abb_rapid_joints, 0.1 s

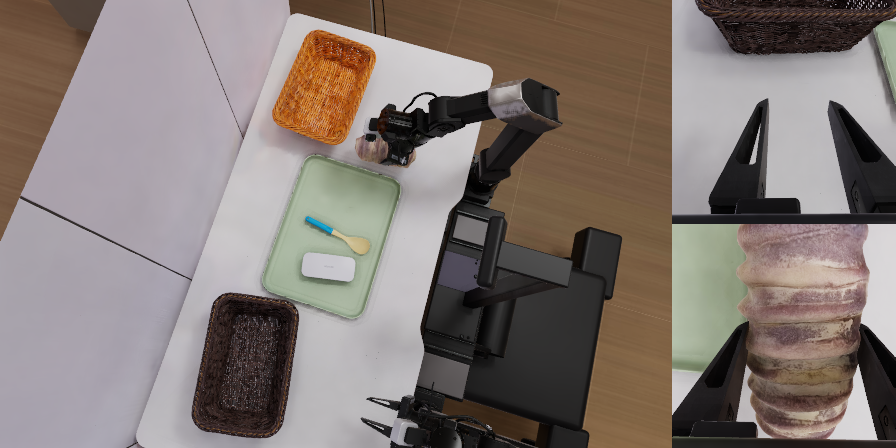R joints 15 89 -58 36 -4 10, 278 -270 79, 37 2 -93, 7 -100 0, 63. L joints 1 27 -19 8 -1 -6, 160 327 152, 94 -2 -35, 2 -100 9, 37. Camera 282 225 1260, 5 -23 -97, -96 -29 2
T_ROB_R: MoveAbsJ [15.2,88.8,-57.9,36.1,-4.0,9.9], vmax, fine, tool0;
T_ROB_R: g_MoveTo 62.9;
T_ROB_L: MoveAbsJ [0.8,26.7,-18.9,8.5,-1.2,-5.5], vmax, fine, tool0;
T_ROB_L: g_MoveTo 37.5;

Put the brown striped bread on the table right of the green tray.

T_ROB_R: MoveAbsJ [8.8,84.7,-51.6,33.0,-1.4,4.5], vmax, fine, tool0;
T_ROB_R: g_MoveTo 49.0;
T_ROB_L: MoveAbsJ [-18.0,50.2,-35.5,15.4,10.6,-15.8], vmax, fine, tool0;
T_ROB_L: g_MoveTo 35.8;
